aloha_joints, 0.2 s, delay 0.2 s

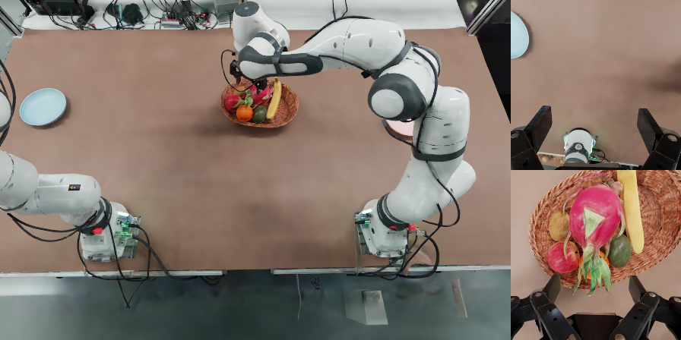R joints 29 33 21 -86 -15 117 87, 481 -17 194, -1 -1 -100, -52 -85 1, 85. L joints 1 -5 -3 -92 0 86 -11, 518 518 498, -4 0 -100, 18 -98 -1, 85. Camera -233 -20 1101, 37 -2 -93, -2 -100 1
[0.018, -0.080, -0.051, -1.599, -0.006, 1.509, -0.191, 1.00, 0.508, 0.570, 0.372, -1.509, -0.255, 2.049, 1.515, 1.00]

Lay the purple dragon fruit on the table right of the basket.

[0.018, -0.080, -0.051, -1.599, -0.006, 1.509, -0.191, 1.00, 0.512, 0.633, 0.365, -1.538, -0.288, 2.139, 1.538, 1.00]
